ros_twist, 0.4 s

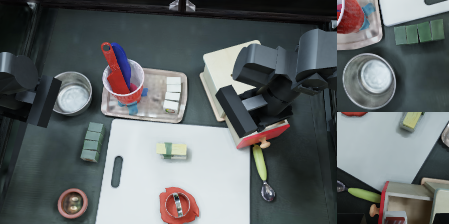R 40 -206 146, -15 21 -97, 88 47 -4, 21. L 53 309 135, 14 -30 -94, -95 22 -21, 43. Camera -197 -15 796, 35 2 -94, 6 -100 0

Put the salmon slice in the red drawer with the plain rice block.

right_twist: {linear: {x: 0.017, y: -0.003, z: -0.065}, angular: {x: 0.00, y: 0.01, z: -0.15}}
right_gripper: {position: 0.000}
left_twist: {linear: {x: 0.000, y: 0.001, z: -0.001}, angular: {x: 0.00, y: 0.00, z: 0.00}}
left_gripper: {position: 0.042}
